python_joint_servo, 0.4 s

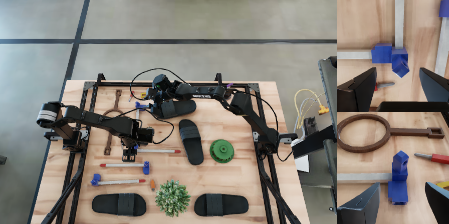R joints -25 141 105 -6 -19 -17, 225 135 64, 2 79 -62, 100 -2 1, 46. L joints -2 97 62 -58 0 -2, -13 183 78, -1 3 -100, -100 1 1, 46. Camera -294 14 1054, 43 0 -90, 1 -100 0
right.servo_j([-0.435, 2.459, 1.835, -0.103, -0.324, -0.297])
right.gripper.move(0.046)
left.servo_j([-0.043, 1.688, 1.090, -1.018, 0.007, -0.033])
left.gripper.move(0.046)

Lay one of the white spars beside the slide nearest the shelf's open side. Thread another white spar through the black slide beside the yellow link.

right.servo_j([-0.405, 2.645, 2.079, -0.157, -0.299, -0.283])
left.servo_j([-0.043, 1.762, 0.985, -0.840, 0.016, -0.044])
left.gripper.move(0.041)
